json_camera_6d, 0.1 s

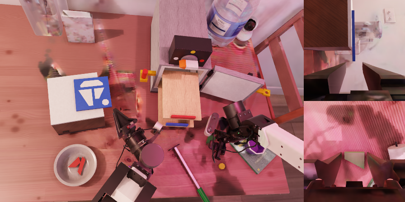R 214 138 893, -36 29 89, 39 -81 43, 47. L -112 40 762, -59 -77 23, 16 -40 -90, 29. Camera 847, 15 -39 -91
{"right": {"position": [0.214, 0.138, 0.893], "rotation": [-0.846, -0.502, -0.178, 0.394, -0.815, 0.426], "gripper": 0.047}, "left": {"position": [-0.112, 0.040, 0.762], "rotation": [-0.791, 0.495, -0.360, 0.162, -0.398, -0.903], "gripper": 0.029}}

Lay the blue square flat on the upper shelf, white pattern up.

{"right": {"position": [0.214, 0.134, 0.893], "rotation": [-0.842, -0.508, -0.183, 0.404, -0.817, 0.412], "gripper": 0.048}, "left": {"position": [-0.112, 0.040, 0.762], "rotation": [-0.790, 0.497, -0.359, 0.161, -0.397, -0.904], "gripper": 0.030}}
